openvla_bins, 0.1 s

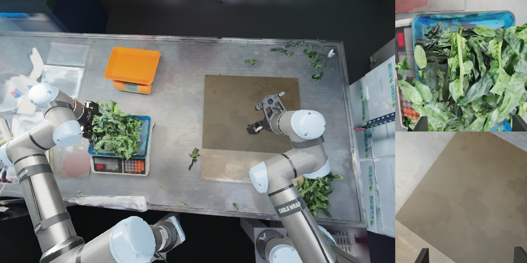R 250 -42 826, -14 -7 99, 87 -49 8, 87. L -441 -31 890, 6 25 97, 10 -96 25, 87. Camera 1137, -5 -25 -97

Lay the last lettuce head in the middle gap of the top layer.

128 128 128 128 128 128 254 135 127 123 127 123 129 254
